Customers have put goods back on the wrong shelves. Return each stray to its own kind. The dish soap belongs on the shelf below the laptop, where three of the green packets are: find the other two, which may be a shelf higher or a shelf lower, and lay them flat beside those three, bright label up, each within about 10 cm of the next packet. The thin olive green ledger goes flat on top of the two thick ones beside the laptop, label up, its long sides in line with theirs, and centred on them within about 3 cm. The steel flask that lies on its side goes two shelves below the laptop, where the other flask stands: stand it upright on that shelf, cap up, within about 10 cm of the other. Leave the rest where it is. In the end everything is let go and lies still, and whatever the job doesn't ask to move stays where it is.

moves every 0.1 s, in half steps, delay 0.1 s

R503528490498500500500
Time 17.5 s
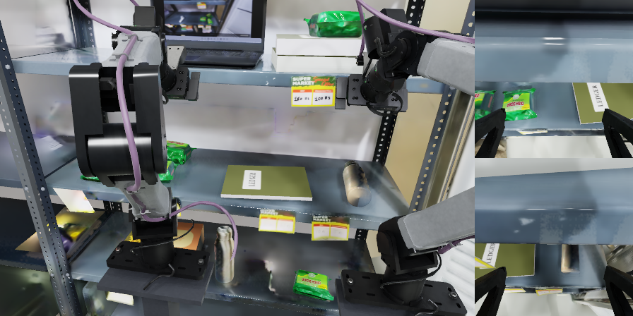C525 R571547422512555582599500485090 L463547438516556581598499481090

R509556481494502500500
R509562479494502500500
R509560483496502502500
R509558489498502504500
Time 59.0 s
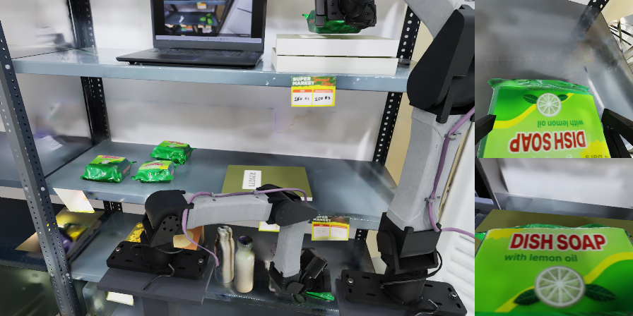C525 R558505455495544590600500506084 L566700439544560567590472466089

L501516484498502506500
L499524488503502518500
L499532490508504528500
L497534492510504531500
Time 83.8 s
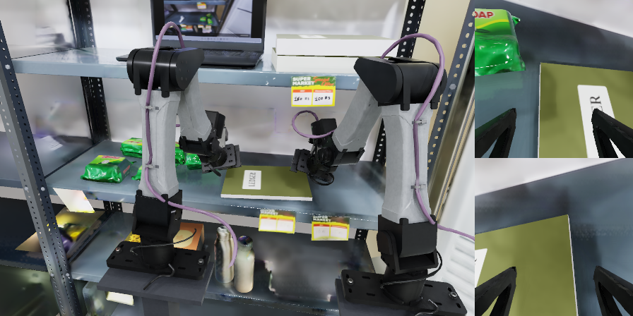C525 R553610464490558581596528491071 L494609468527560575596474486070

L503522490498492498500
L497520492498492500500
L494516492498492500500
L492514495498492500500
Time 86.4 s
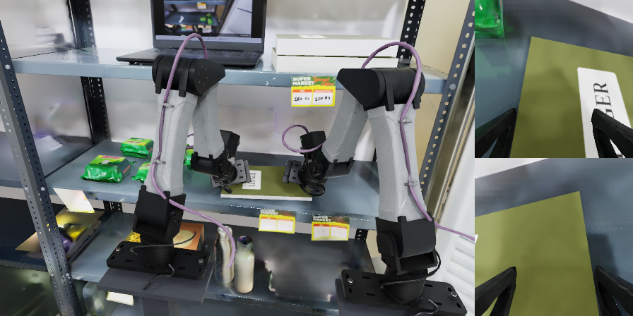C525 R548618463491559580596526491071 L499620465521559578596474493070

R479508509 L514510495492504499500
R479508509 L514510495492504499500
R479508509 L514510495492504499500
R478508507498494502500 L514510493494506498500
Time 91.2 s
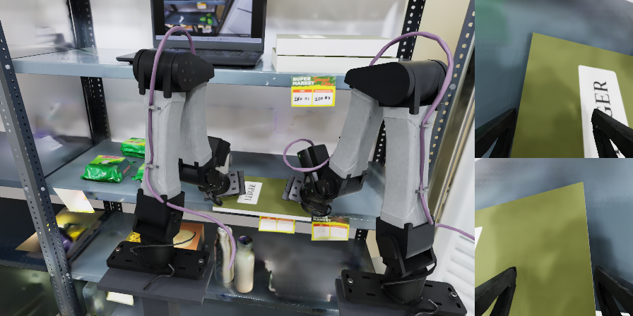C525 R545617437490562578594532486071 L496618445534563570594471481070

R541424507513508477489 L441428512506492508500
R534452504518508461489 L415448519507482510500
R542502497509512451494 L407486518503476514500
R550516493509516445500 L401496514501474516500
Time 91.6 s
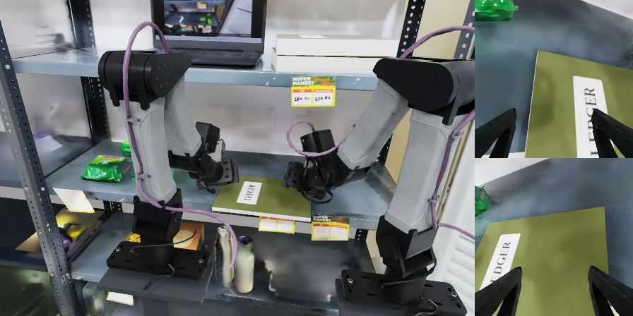C525 R538608435482557580595531499061 L488612446531564571594470486070

R560512496513522445500 L397484515507472518500
R560508496516522443500 L383476518509468517500
R564502504517526451500 L405478514511474515500
R567496508519526451500 L406480510509474517500
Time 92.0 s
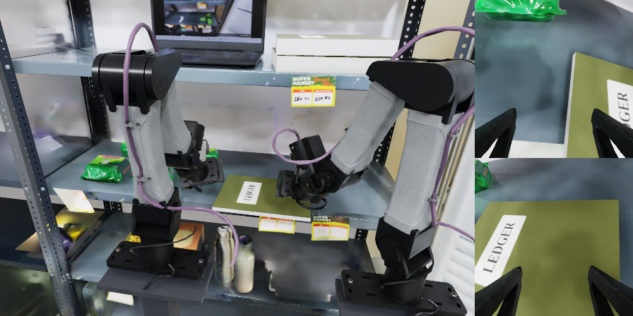C525 R535610431486557581598517505061 L476611446521565573596473497070

R563490508521526451500 L400480506507474518500
R556492502523522448500 L382476510509468517500
R563492506521524455500 L402476510509474517500
R565490506521526453500 L406478506509476517500
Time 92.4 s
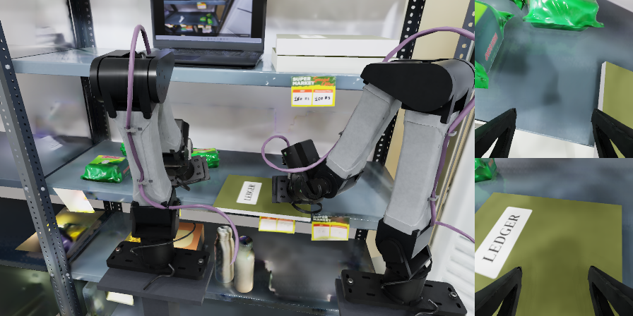C525 R533610429488555583599506511061 L465610446511567574597475508070

R563486506523526452500 L400476504509474519500
R554486503525524448500 L382470506511470519500
R561488506521526455500 L402470506511474519500
R563486506523526454500 L404470506509476519500
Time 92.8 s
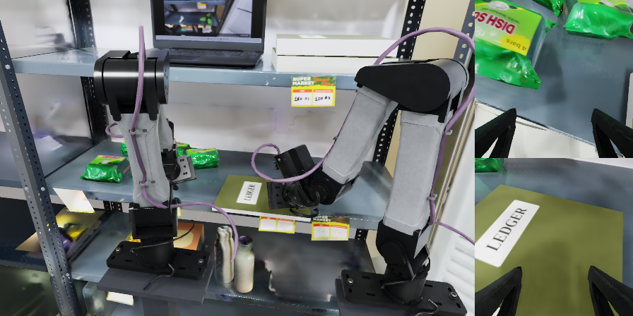C525 R530610426490552585599493516061 L454611445501568574596478518070

R560482504525526454500 L398466507509476521500
R554484499525524450500 L380462506509470521500
R558486504523526456500 L398460510511474521500
R561482506525528456500 L400460510511476521500
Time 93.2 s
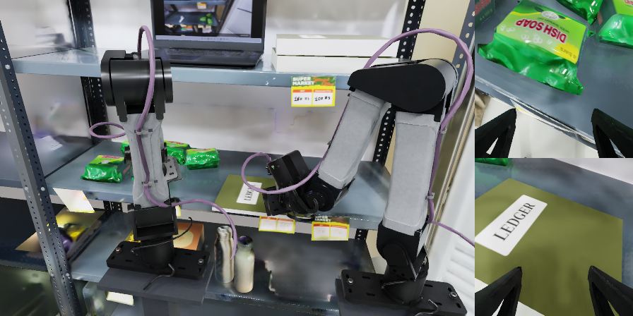C525 R528610423491547588596480520061 L442610444492568573594481529070

R560482504525526454500 L394466505509476521500
R554480499527524450500 L376466502508470524500
R558480504525526456500 L396466505508476524500
R561480506525528456500 L398464505508476524500
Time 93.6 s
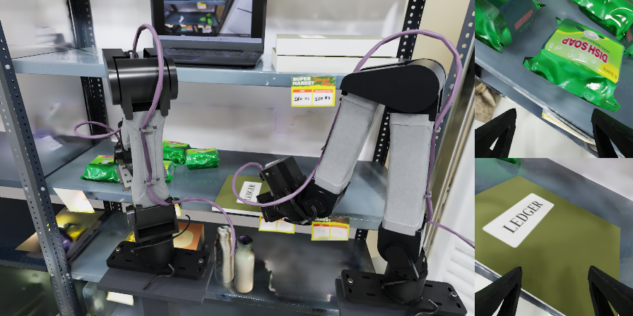C525 R525610420492544589592468524061 L432609443483568571591483537070

R558480504525528454500 L390464501508474524500
R552480499527526452500 L371464496508470526500
R556480504525528458500 L394464499508476524500
R557478506525528458500 L394460499508478526500
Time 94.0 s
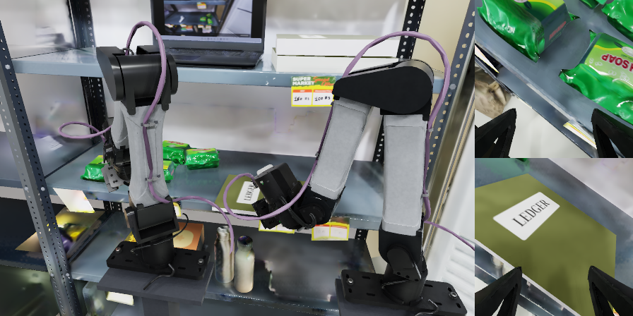C525 R523611417493541591586456526061 L421610441475569568587485547070

R555474507527528456500 L386458499508476528500
R548476501529526454500 L367458494508470528500
R551476507528528460500 L387460495508476528500
R551476511528528460500 L387458491508476528500
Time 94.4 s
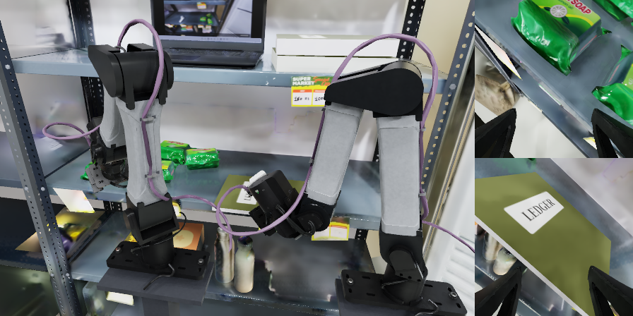C525 R521611414494537593577443528061 L409609440467568565583487555070

R547474511527528458500 L383456487506474530500
R541476507529526456500 L367456484506470530500
R545476511528528462500 L387456487506476528500
R547478513528528460500 L385456481506474530500
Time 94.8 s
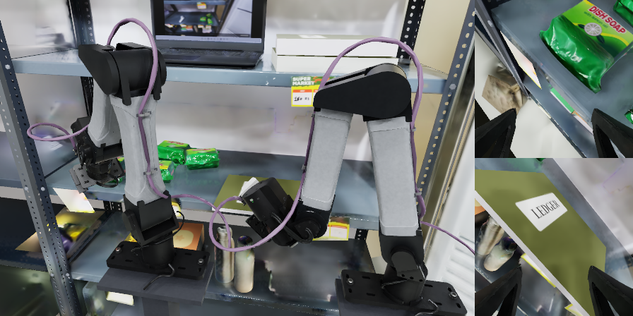C525 R519612412494534594569433529061 L399609439461567563579489561070

R547480513527528458500 L378458476504472530500
R541482511527526456500 L364458473504470530500
R545480513526528462500 L384456475504474530500
R547482515528530462500 L384456473502474530500
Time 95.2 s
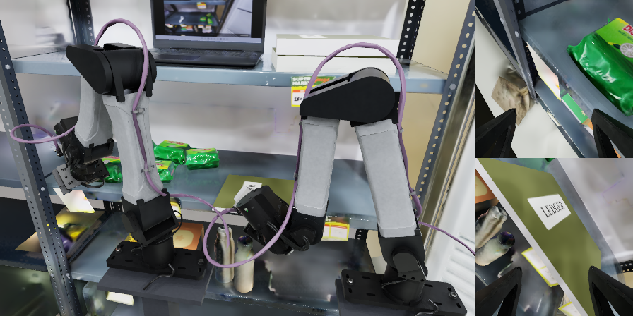C525 R517614410495531595557423528061 L387608437453565560573491567070

R545484517528530460500 L382456469502472530500
R543490515527528454500 L363458463502468530500
R547484517526530462500 L383458463502472530500
R547482517526530460500 L391458463500474530500
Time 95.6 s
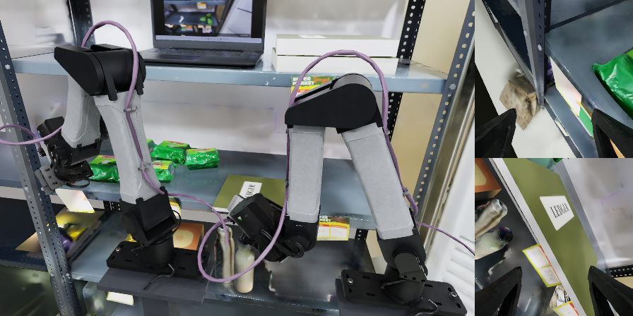C525 R515617410497529596546416527061 L375608434446563556568493573070

R545484519528530460500 L398458464500474530500
R545488517525528456500 L393456463500474528500
R549490517525528458500 L399456462500474528500
R547486519525530456500 L420458465500478526500
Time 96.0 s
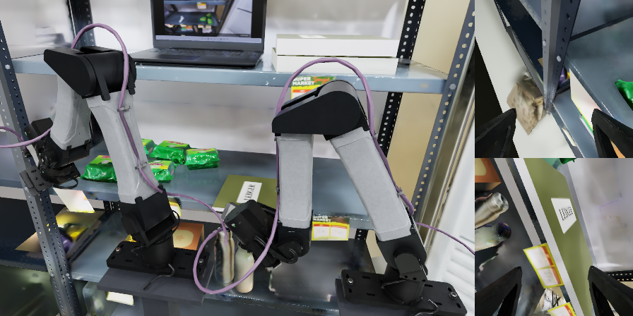C525 R513619409498527596534410526061 L367607433442561553564494577070

R544488523527530454500 L438460470498482524500
R544488523525530452500 L448464473497484522500
R551484521526530460500 L448464473497484522500
R554478523524532462500 L448462475497486522500
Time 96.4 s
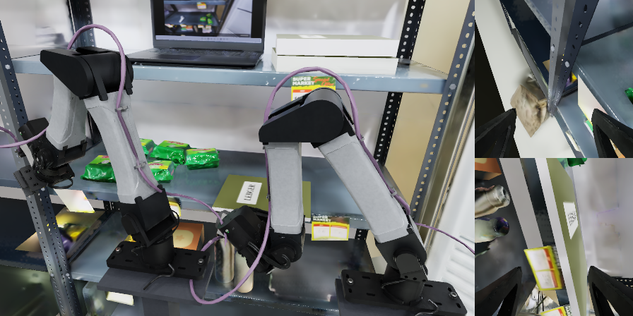C525 R511622410500525597523406525061 L366607433441561553563494577070

R552478525524532462500 L448462475499486522500
R548480529524534460500 L454466477499486520500
R552484531523534456500 L469476484499490516500
R560484528522536461500 L486488493499494508500
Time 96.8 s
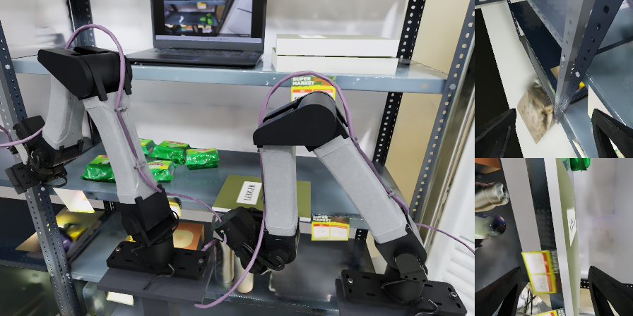C525 R509622412501523597513403523061 L361603430433556549559500581070

R564480522522534469500 L494494498
R565476520521536477500
R567478520521536479500
R567478520521536481500 L504502502
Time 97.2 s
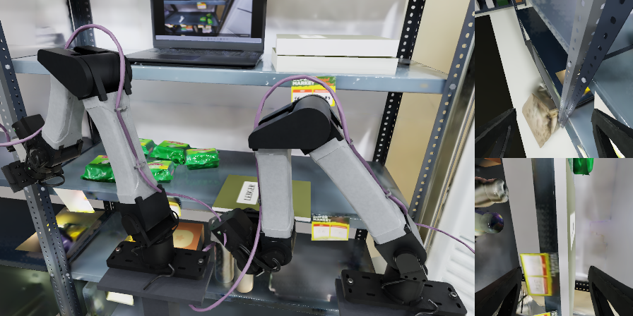C525 R508622412502522597507403522061 L360602430432555548558501581070

R567478520521536483500 L504504502
R563478516519532485500 L504504502
R549476507519526489500 L504502500
R536476502517522491500 L504502500
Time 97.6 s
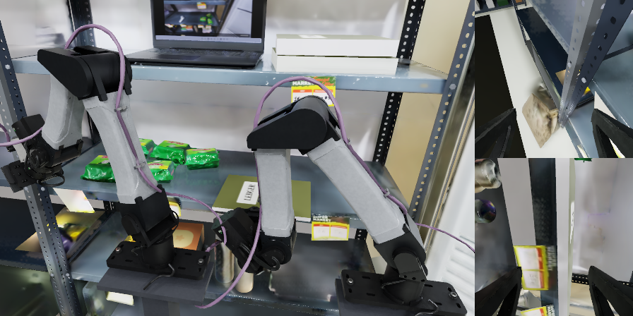C525 R513622414510519598503402519061 L360602430432555548558501581070

R530478500516518495500 L504504500
R524480498512514497500 L502504500
R518484499510512497500
R514488499506508498500
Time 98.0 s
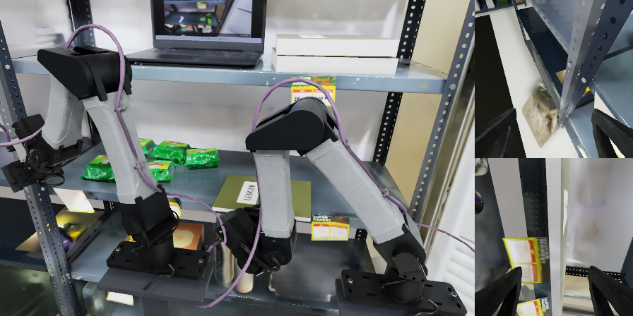C525 R516620415516513598502401513061 L360602430432555548558501581070

R508492499504504500500
R504498500
hold
hold
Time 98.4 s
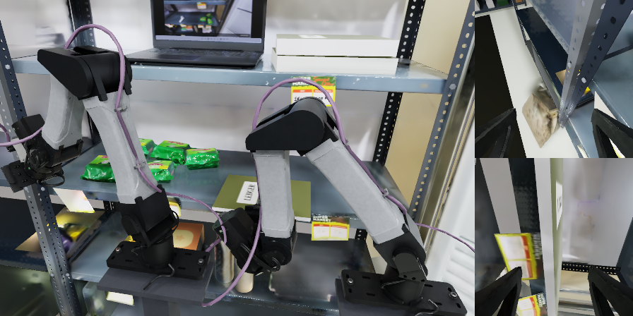C525 R516619415518512598503401511061 L360602430432555548558501581070

hold
hold
hold
hold
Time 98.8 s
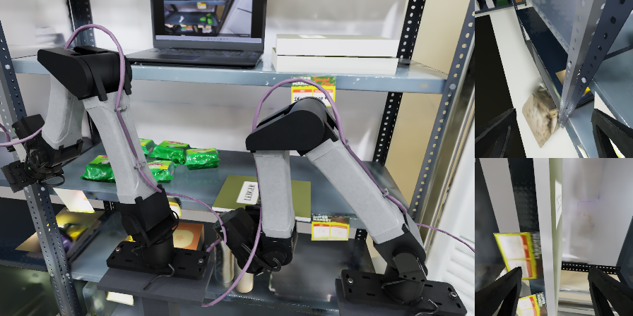C525 R517619415518512598502401511061 L360603429432555548558501581070

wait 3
R497502510
R497500520
R496500532498496500500
R492496539496494502500
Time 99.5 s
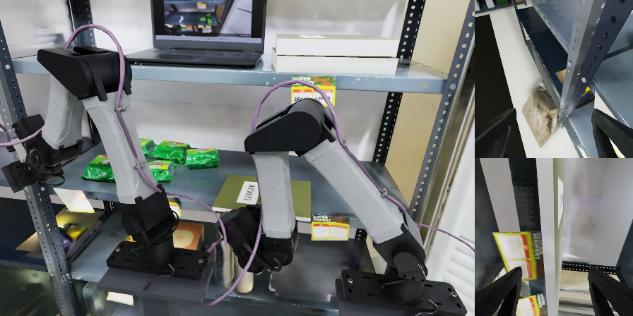C525 R518620417519512597501401512061 L360603429432555548558501581070

R488494529498492504500
R486494527498492504500
R484496525498492504500
R486496525498492502500
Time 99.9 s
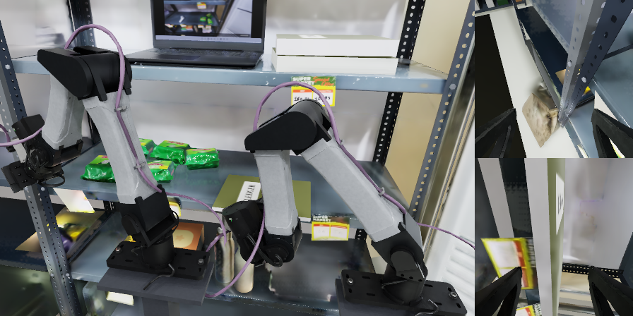C525 R519620421518513597501401514061 L360603429432555548558501581070

R483496521500492504500
R483496515500494504500
R482496507500494504500
R484490505500496504460
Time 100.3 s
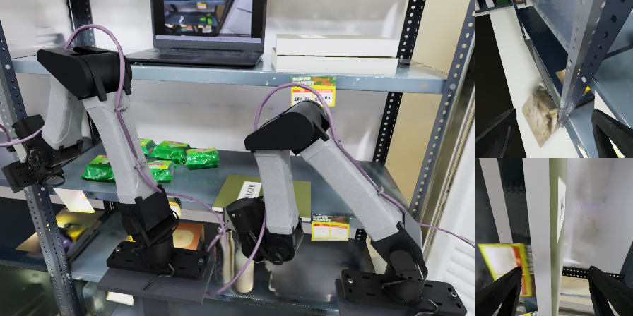C525 R518620424517514598500401514060 L360603429432555548558501581070

R486486505502496506460
R486480505502496506460
R488470505505498508478
R488468505502500506487
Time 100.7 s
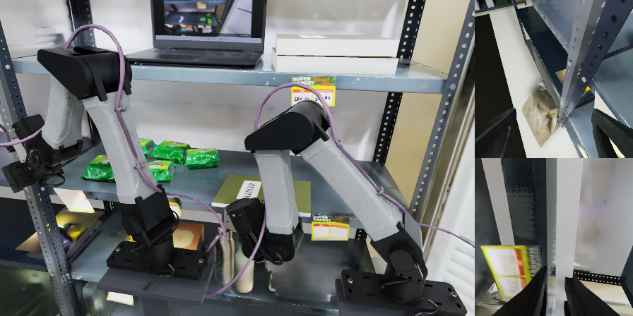C525 R518619424516514598503401513012 L360603429432555548558501581070

R490476503500498498489
R490478503500498498489
R490482503500498498489
R490482503
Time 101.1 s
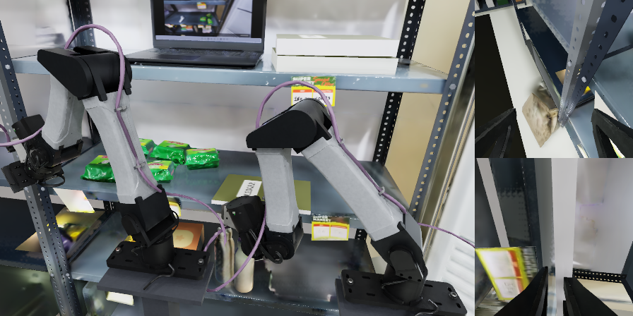C525 R518619424516514598503401514012 L360603429432555548558501581070

R490482503
R490482503
R490482503
R492486503
R494494502
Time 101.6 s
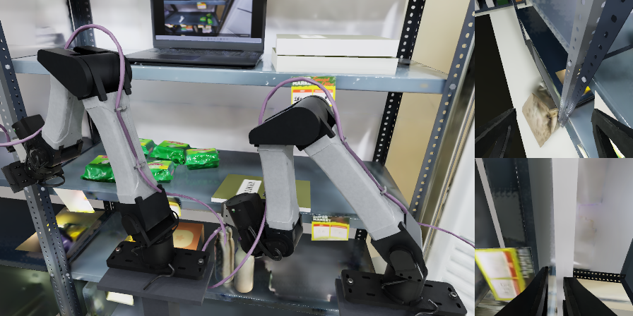C525 R518617424516514598503401514011 L360603429432555548558501581070

R494496500
R494498500
R496498500
R496498500
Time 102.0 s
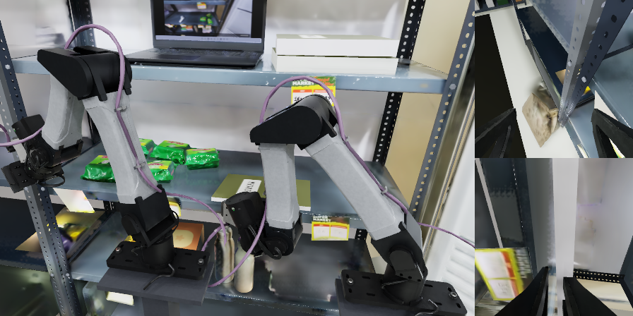C525 R518617424516514598502401514011 L360603429432555548558501581070

R496498500
R496500500
R496500500
R496500500
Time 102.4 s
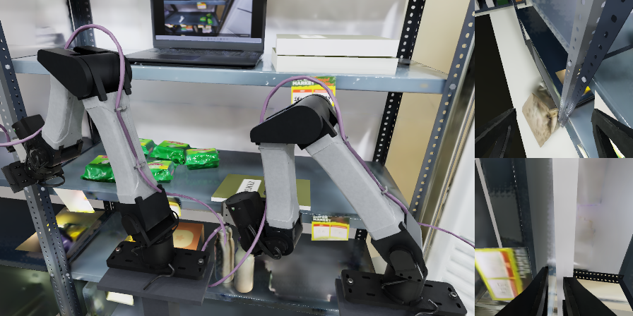C525 R517617425516514598502401514011 L360603429432555548558501581070

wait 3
R495462492
R497422484
R496382472508498501490
R500356464516502507490
R508346471523502517490
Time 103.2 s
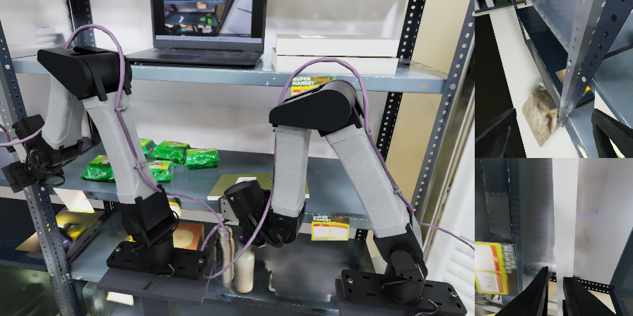C525 R514607421508517598490402518011 L360603429432555548558501581070

R521346481521502523490
R528362494516492527490
R526382500510482529490
R518402505504472530490
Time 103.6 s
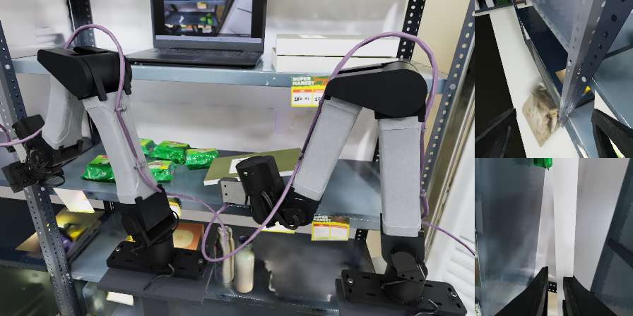C525 R515589417495515599487402514011 L360603429432555548558501581070

R512412507502466530490
R506414504504462532490
R498410500504458536490
R492402495507456542490
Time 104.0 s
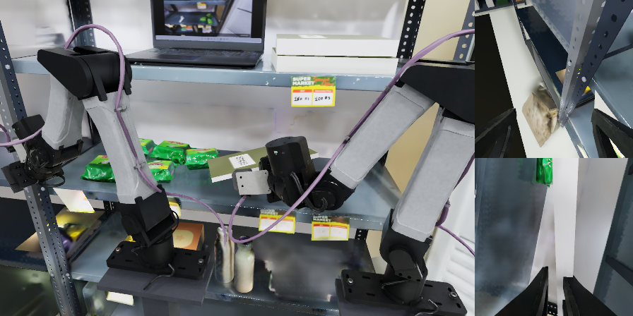C525 R519586416476524594480404519011 L360603429432555548558501581070

R488392493509454544490
R487382487511452547490
R487374483515450549490
R486366475517450551490
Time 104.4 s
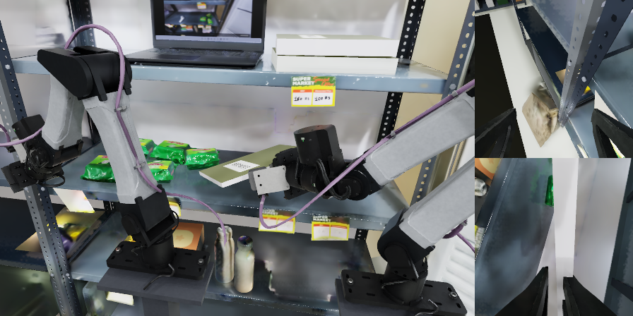C525 R522584412454532583477406524011 L360603429432555548558501581070

R484358467519448551490
R483348457521444551490
R478354469525458548490
R479348461527456546490
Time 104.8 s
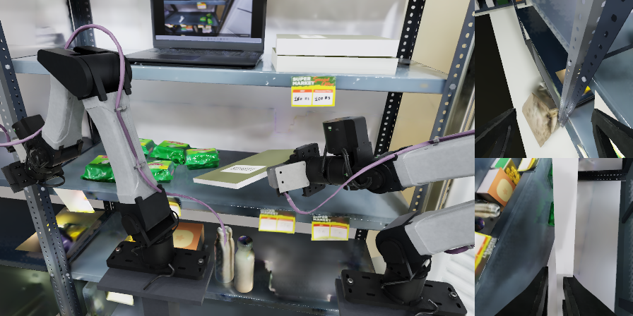C525 R525581406435534568478406526011 L360603429432555548558501581070

R475354478529468544490
R473354488531476542490
R472350504537488542490
R477348514539494542490
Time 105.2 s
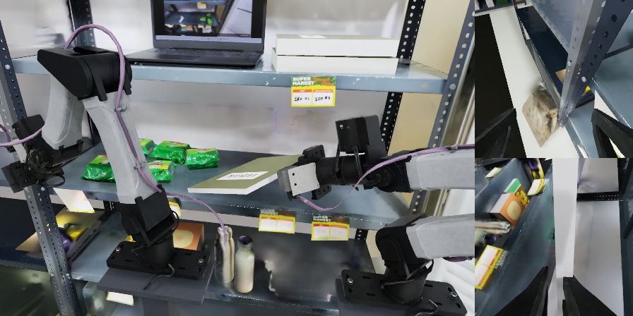C525 R525583401428538558476408530011 L360603429432555548558501581070

R479342521541498543490
R479338523543498545490
R477338523543498545490
R479348523543500541490
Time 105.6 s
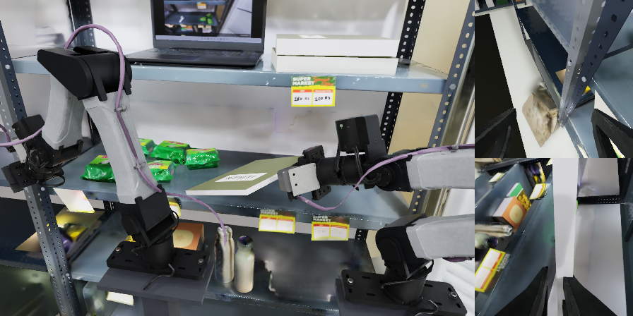C525 R524580400426535557479407530011 L360603429432555548558501581070

R492352497541486539490
R504362468536472534490
R506388462532472528490
R502400434527460520490
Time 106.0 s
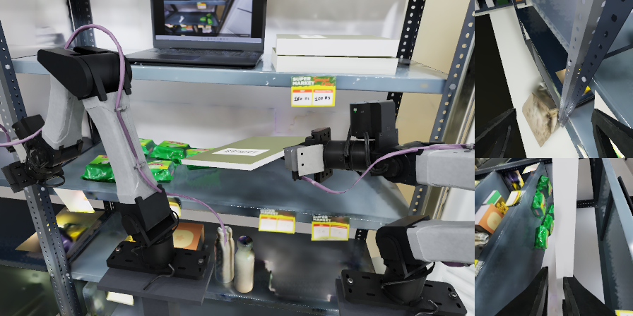C525 R526562398419516556493402517011 L360603429432555548558501581070

R498416412523452515490
R499412394521446511490
R499398390523448511490
R498380408527458510490
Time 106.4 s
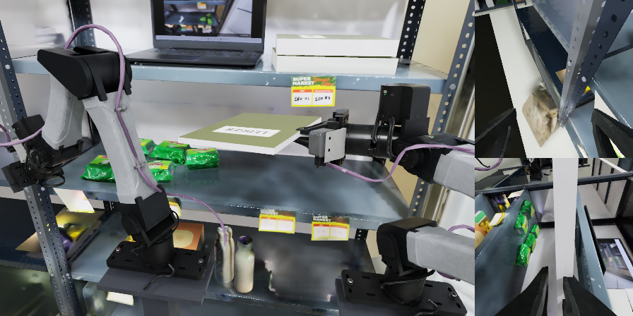C525 R528549386409507541497401510011 L360603429432555548558501581070

R497374428529470510490
R501374460527486508490
R503380492521500509490
R510386529517516511490
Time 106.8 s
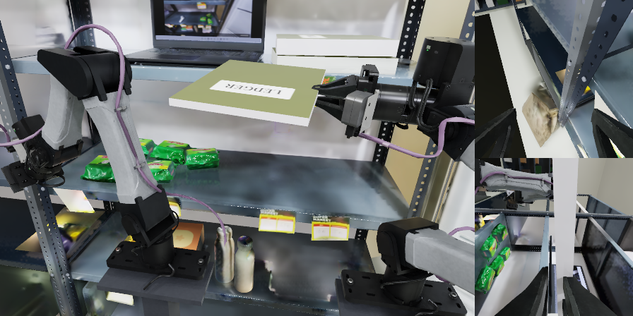C525 R528523370403493524504401488011 L360603429432555548558501581070

R512390559513530513490
R520402591511544515490
R525404615511556517490
R533426638507568518490
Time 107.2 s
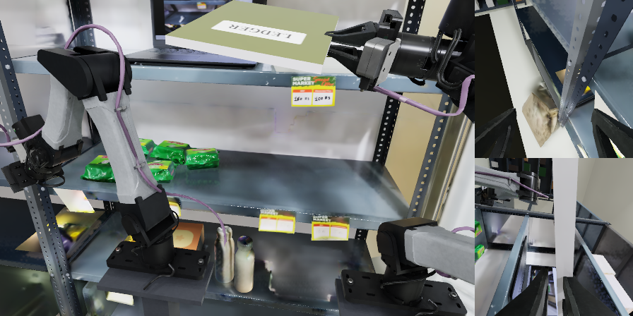C525 R530503371406484530509403477011 L360603429432555548558501581070

R540444654503576518490
R537474638499566514490
R541482636497568512490
R544480629497570510490
